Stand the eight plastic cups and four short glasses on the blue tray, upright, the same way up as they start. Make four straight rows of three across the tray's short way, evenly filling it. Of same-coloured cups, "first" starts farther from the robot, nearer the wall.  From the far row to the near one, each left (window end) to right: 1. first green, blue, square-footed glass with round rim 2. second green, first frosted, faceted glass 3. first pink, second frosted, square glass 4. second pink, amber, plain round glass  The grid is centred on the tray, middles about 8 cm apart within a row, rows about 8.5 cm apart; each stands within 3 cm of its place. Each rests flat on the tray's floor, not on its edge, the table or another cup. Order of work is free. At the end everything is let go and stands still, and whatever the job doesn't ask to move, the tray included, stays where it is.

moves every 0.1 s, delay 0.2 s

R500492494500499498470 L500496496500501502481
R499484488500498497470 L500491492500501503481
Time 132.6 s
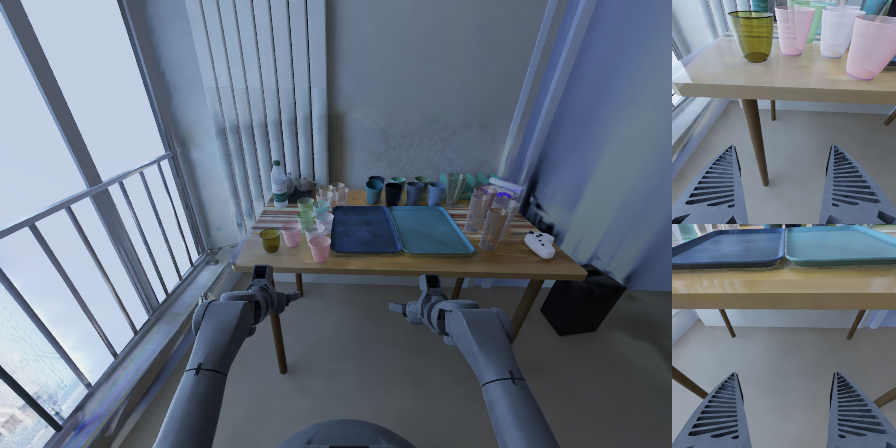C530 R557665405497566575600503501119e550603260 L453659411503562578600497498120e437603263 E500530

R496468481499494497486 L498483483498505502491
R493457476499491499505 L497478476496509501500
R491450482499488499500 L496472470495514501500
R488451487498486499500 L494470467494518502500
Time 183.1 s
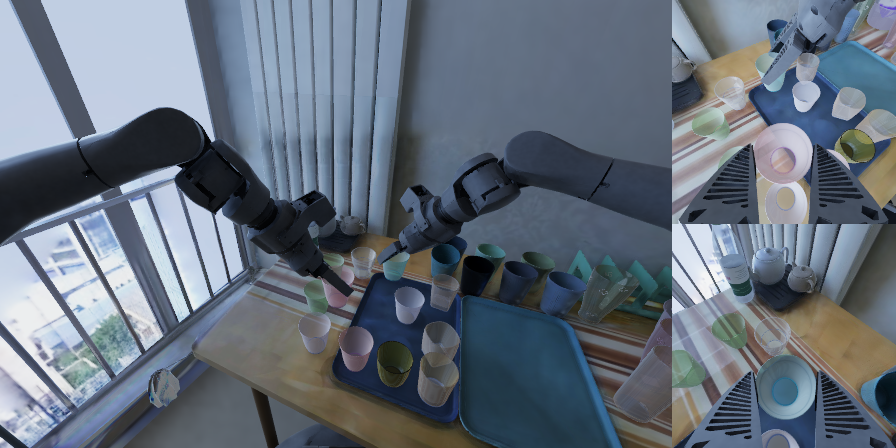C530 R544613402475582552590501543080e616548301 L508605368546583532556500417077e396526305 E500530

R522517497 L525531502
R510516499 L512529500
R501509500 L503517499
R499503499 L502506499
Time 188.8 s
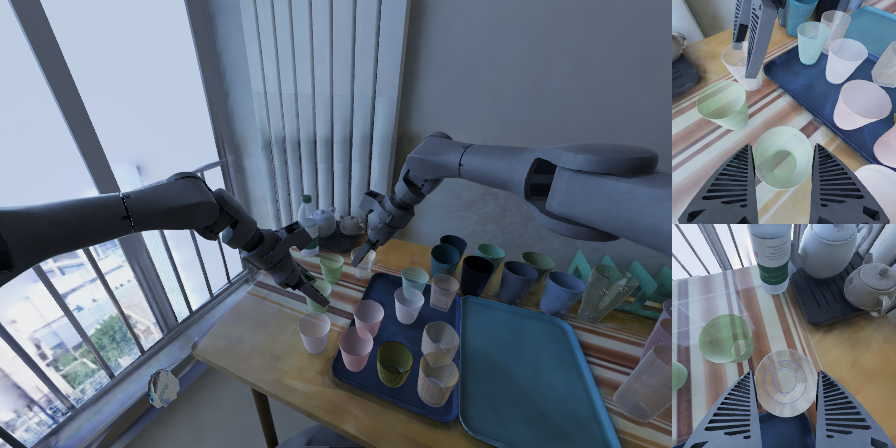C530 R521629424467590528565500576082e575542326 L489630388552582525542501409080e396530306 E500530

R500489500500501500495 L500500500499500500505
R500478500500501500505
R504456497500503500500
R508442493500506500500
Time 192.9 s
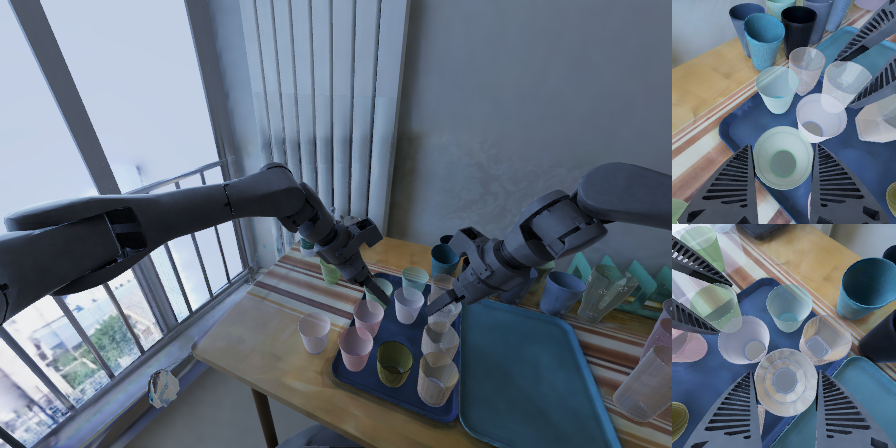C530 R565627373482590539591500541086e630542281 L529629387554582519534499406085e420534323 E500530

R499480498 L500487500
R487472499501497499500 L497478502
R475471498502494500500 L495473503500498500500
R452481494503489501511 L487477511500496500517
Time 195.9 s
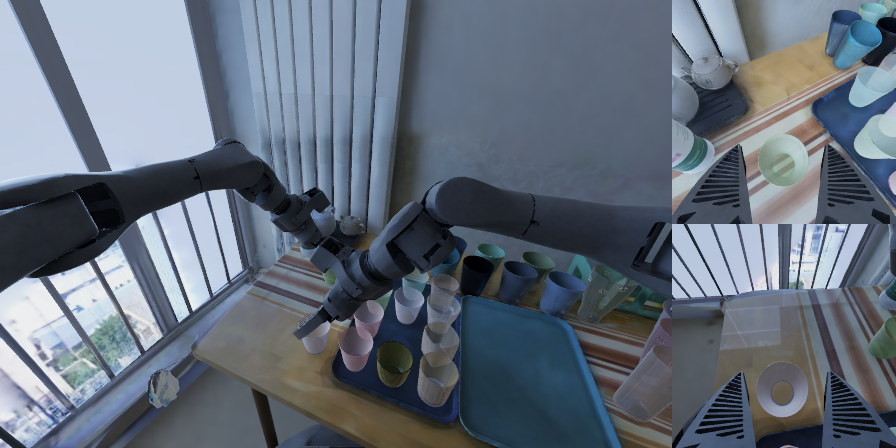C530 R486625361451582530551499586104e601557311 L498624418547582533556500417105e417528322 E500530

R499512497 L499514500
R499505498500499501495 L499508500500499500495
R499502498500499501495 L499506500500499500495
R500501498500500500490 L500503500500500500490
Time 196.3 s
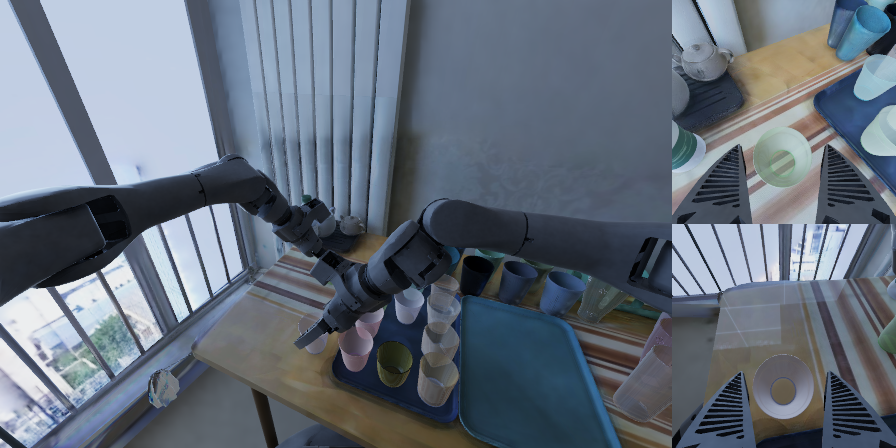C530 R486630360451582530551499586102e601560309 L498629418547582533557500418103e417531322 E500530

R500500498499500500490 L500501500500500500490
R499499497499500500490 L500501500500500500490
R499499498499500501490 L500501500500500500490
R500499500500500500490 L499501500500500500490
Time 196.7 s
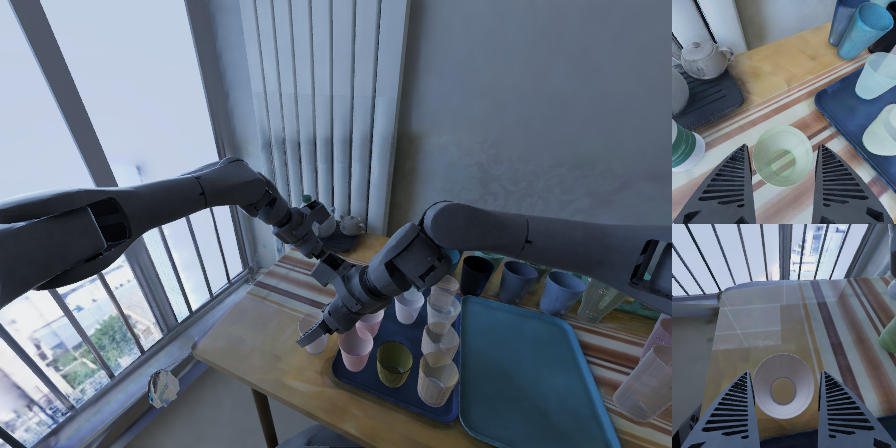C530 R486631360451582529551500586086e601561309 L498630418547582533557500418087e417532322 E500530

R500499500500500500490 L499501500500500500490
R500499500500500500495 L499501500500500500490
R499499500500500500495 L499501500500500500495
R499499500500500500495 L499501500500499500495
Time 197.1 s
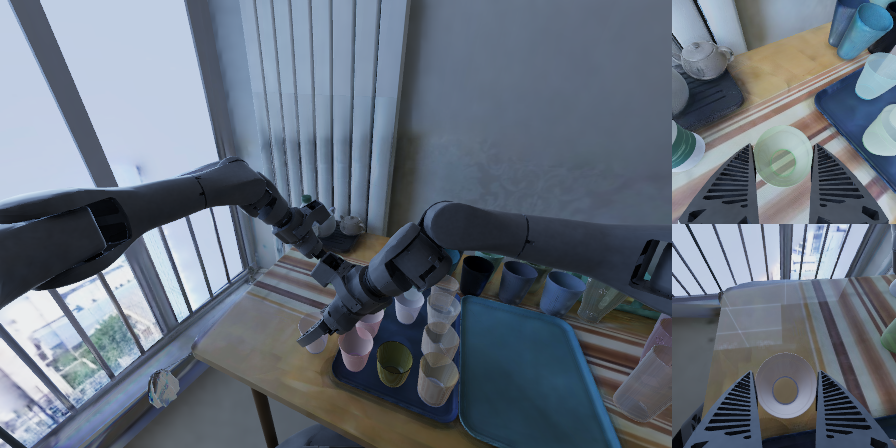C530 R486631360451582529551500586081e601561309 L498630418547582533557500418078e417532322 E500530

R500488500500500500505 L499494500500499500495
R500476501 L500488499499500500505
R503456503501506500500 L509480497
R505441503501511500500 L517475497500502500500
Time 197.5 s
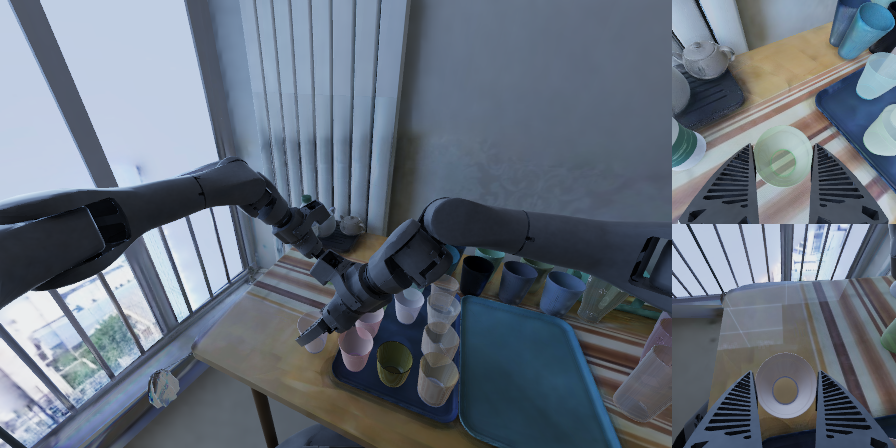C530 R485626359450582528551501586081e601558310 L497629418547582533557500418078e418531322 E500530

R514441504502514500500 L531477493500504499500
R524447507502515500500 L540481490500505499500
R542468507501517500500 L547488487500507499500
R554485508502518500500 L549491487500507500500
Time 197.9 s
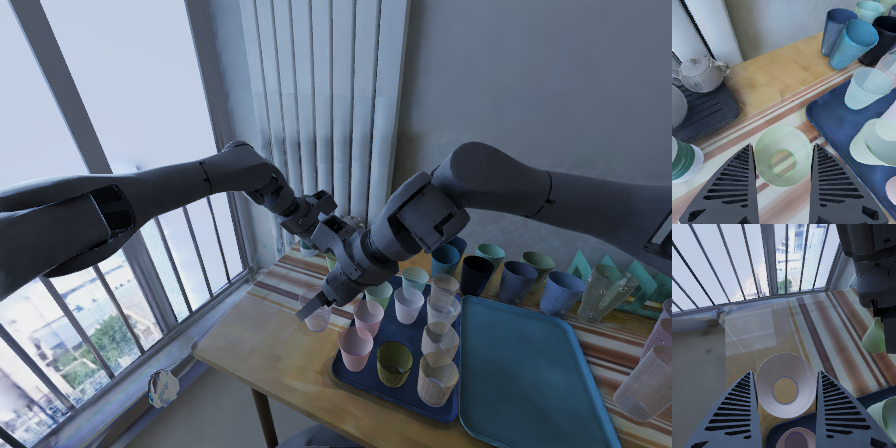C530 R491605358456582536565501576081e605550311 L506621415548582531554500416078e421528324 E500530

R565497505501519500500e546481462 L548495487500507500500e526505509
R570500504500520500500e547476455 L547497488500507500500e527506508
R571496507501519500500 L543502486499506500500
R570496507501518501500 L539501488500504500500
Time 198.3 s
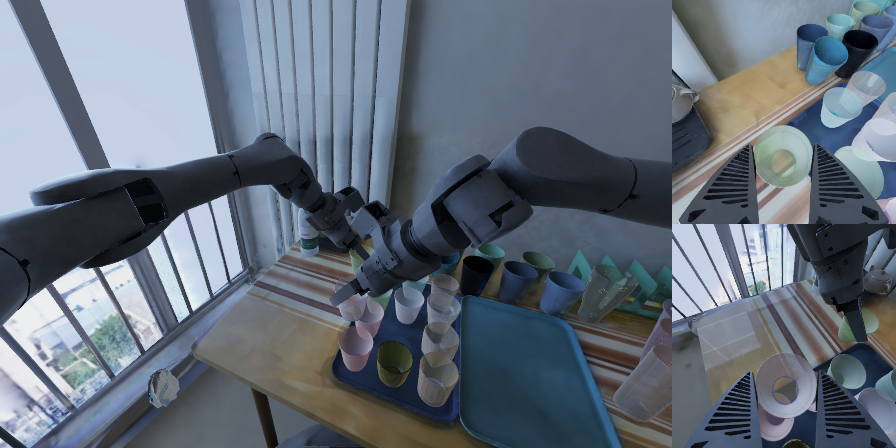C530 R514603360467582547582500558081e618543300 L524619411551582527546500411078e429528327 E500530

R554500503500512501500 L528499492
R539501501499508500500 L520499494500502500500
R520501500500503499500 L511500496
R507501500 L505499498
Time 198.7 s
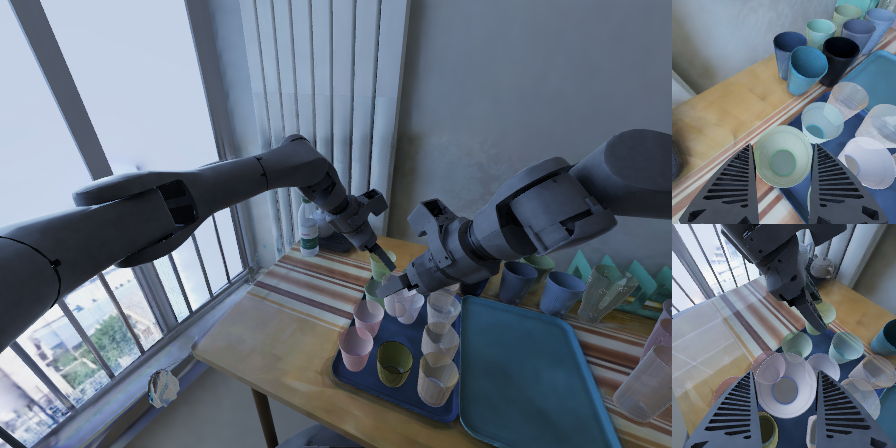C530 R535601361476582552591500543081e629538285 L536619408552582525543500410078e436529329 E500530

L502497500
L501497501
L501498501
L501498500
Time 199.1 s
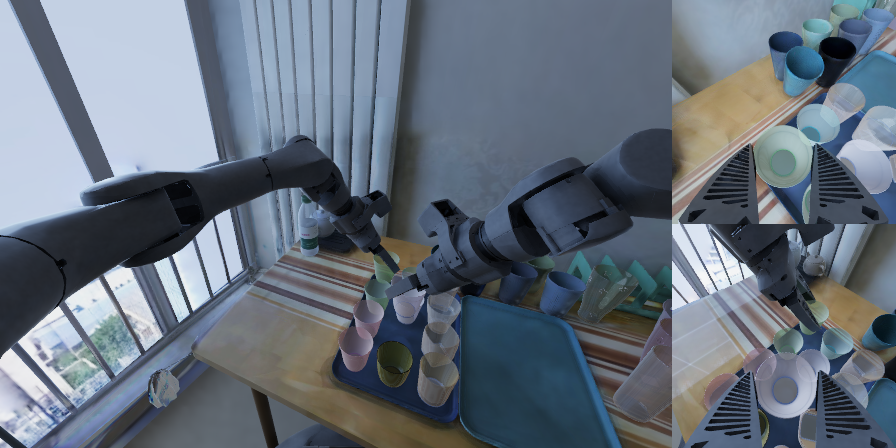C530 R537602361476582553591499542081e630538282 L537620407552582524542500409078e438529329 E500530

hold
hold
hold
hold
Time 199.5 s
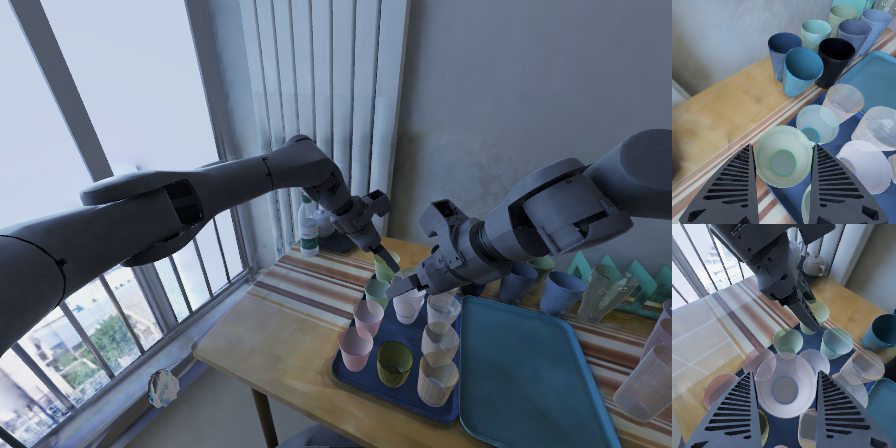C530 R537602361476582553591499542081e630538282 L537619407552582524542500409078e438530329 E500530

R500513500500500501508 L501506500500500500508
R500526500 L501512500
R500548496 L501518500
R499561496 L500520499
R498555494 L500517499
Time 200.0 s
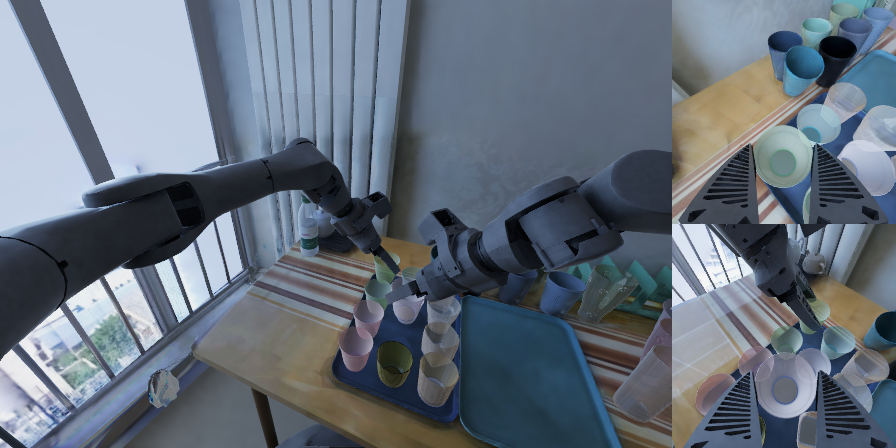C530 R538610363476581554591499542081e630541280 L537622407552582524542500409078e438531329 E500530

R497542494 L500514499
R497526496 L500510499
R497516496 L500508499
R498508498 L500506500
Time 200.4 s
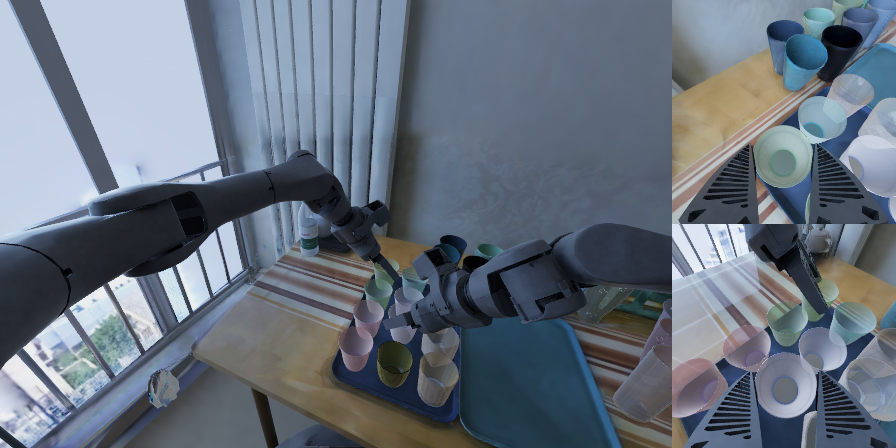C530 R538627362476581553591499542081e630547277 L537627407552582524542500409078e439533329 E500530

R498504499 L500504500
R498502499499501500514 L500503499500500500514
R498502499499501500507 L500503499500500500512
R498488499 L500498499500500500507
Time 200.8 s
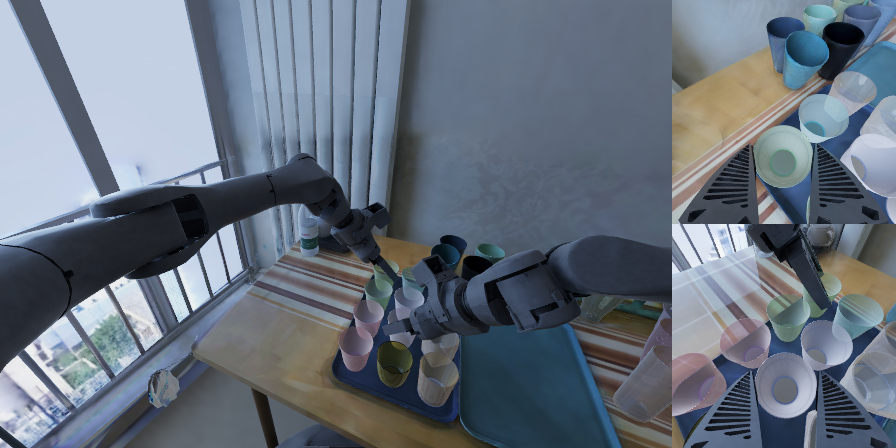C530 R537629361476582553591500542086e630548277 L537628407552582524542500409082e439534329 E500530

R499475499 L500493500
R503459496 L499486500
R506452491 L499480500
R509462487 L497475498
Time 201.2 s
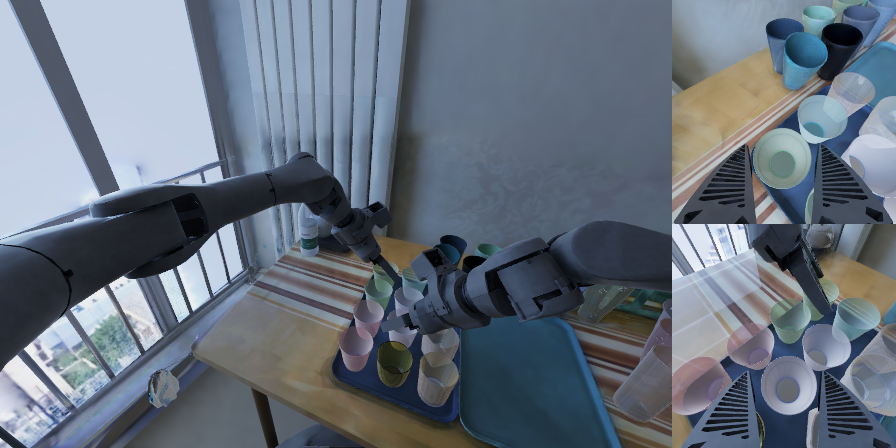C530 R537621360476582551591501541088e630545277 L537626407552582524542501409089e438532329 E500530

R511474485 L496473497
R509487488 L493475497
R505494494 L492477496
R503499495 L489481494
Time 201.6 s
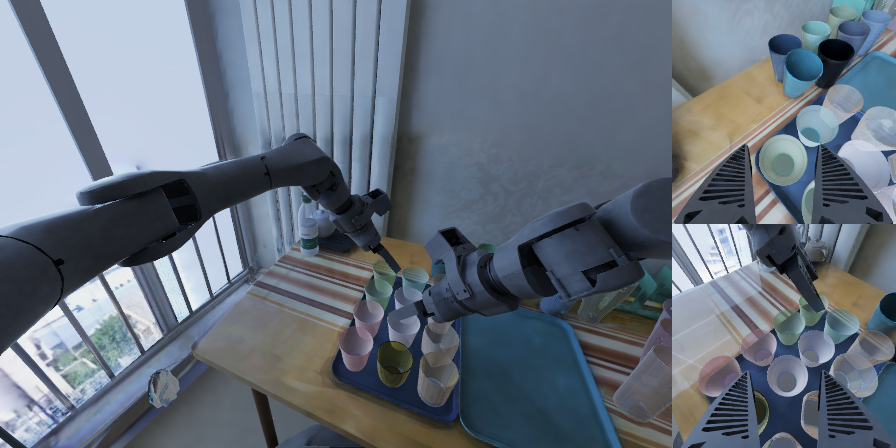C530 R540610355476582552591500541088e632540274 L536616407552582525542501409089e436528328 E500530

R502501493 L487484493
R503503490 L483489492
R504505488 L481492492
R505509483e500521481 L481497492
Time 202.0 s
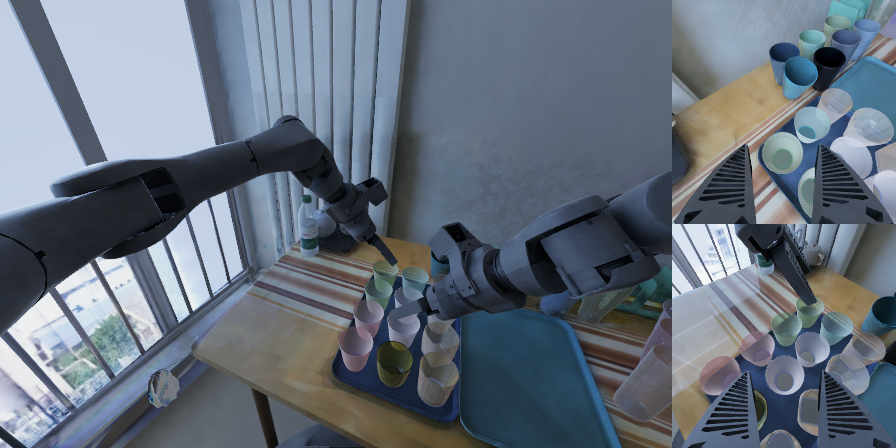C530 R541607355477581554591498541088e633541273 L531609405552582524541501409089e430526327 E500530

R506516477496499501500e500522475 L482500491
R507520471495499501500e499524472 L486502492
R507521468494499501500e498525471 L489502494
R505520471494500501500e498520477 L494502496
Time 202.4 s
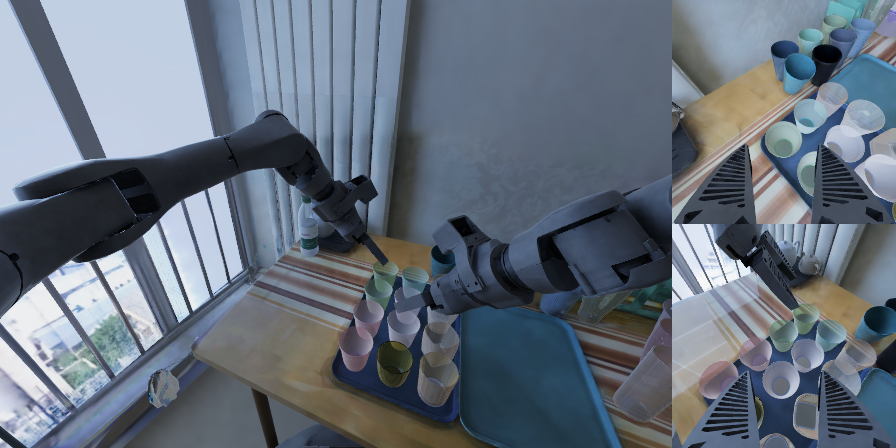C530 R542604355477579557591497541088e633544269 L525608402552582525542501409089e424526325 E500530

R503519475494500501500e499515483 L497502497e497495499
R502520480494500500500 L499501497e499495500
R501510491497500500500 L500497501
R500502497 L501498500
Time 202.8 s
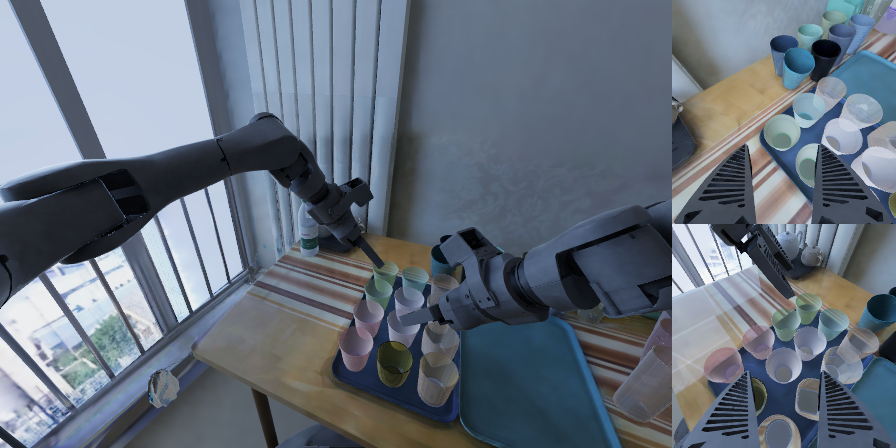C529 R545612344476581553591499542088e633551260 L525612397552582524542500409089e423528321 E500530

hold
hold
hold
hold
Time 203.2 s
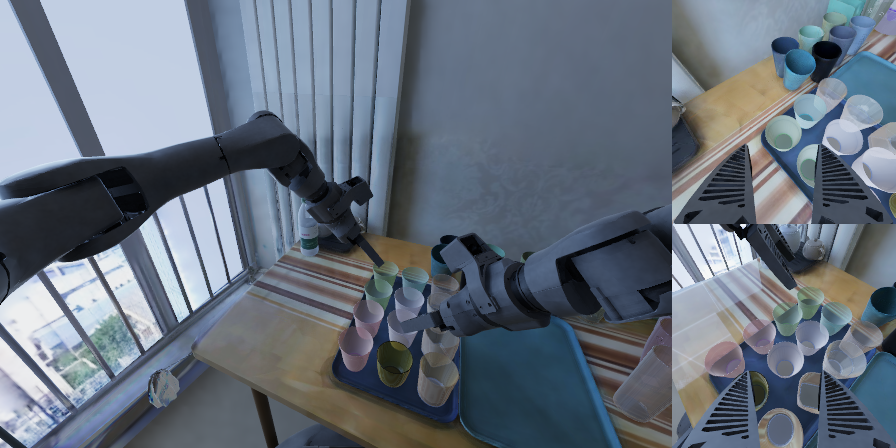C529 R545612344476582552591500542088e633552259 L525611397552582524542500409089e423528321 E500530

hold
hold
hold
hold
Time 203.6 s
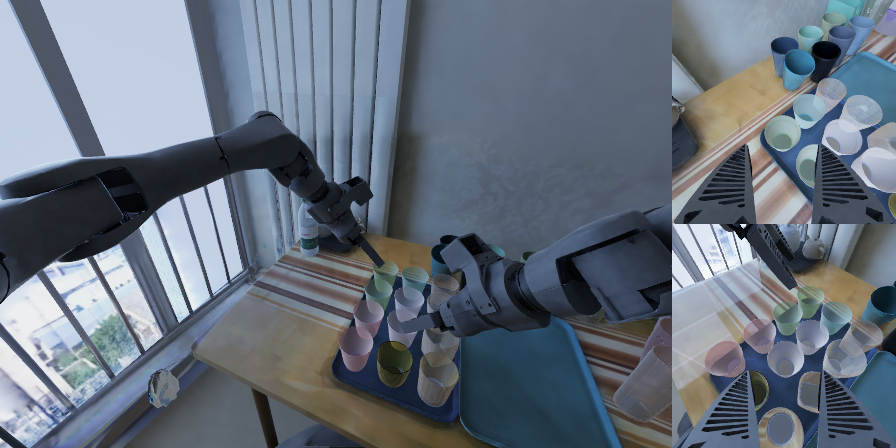C529 R545612343476582552591500542088e633552259 L525611397552582524542500409089e423528321 E500530

hold
hold
hold
hold
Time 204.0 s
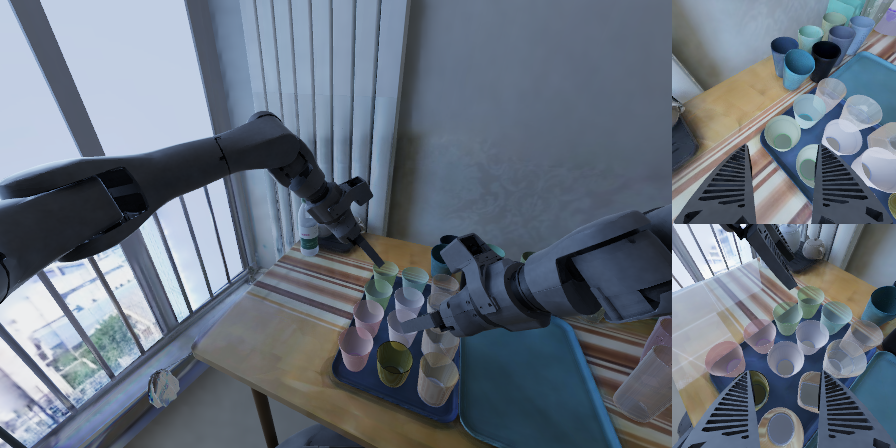C529 R545612343476582552591500542088e633552259 L525612397552582524542500409089e423528321 E500530

hold
hold
hold
hold
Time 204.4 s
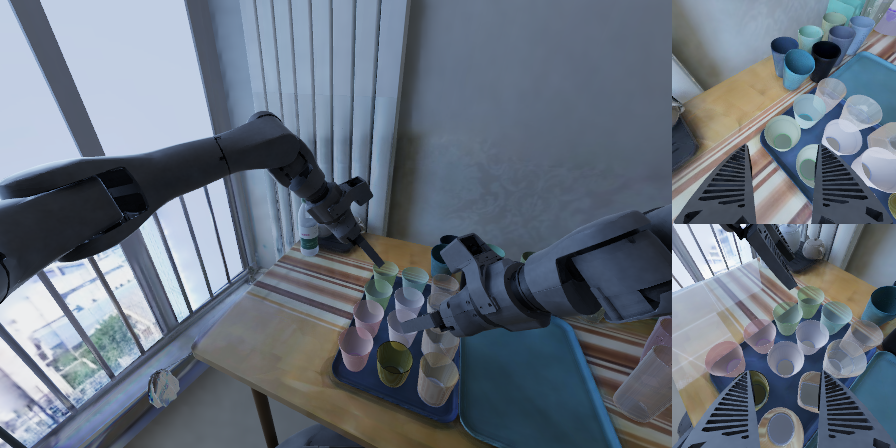C529 R545612343476582552591500542088e633552259 L525612397552582524542500409089e423528321 E500530

done
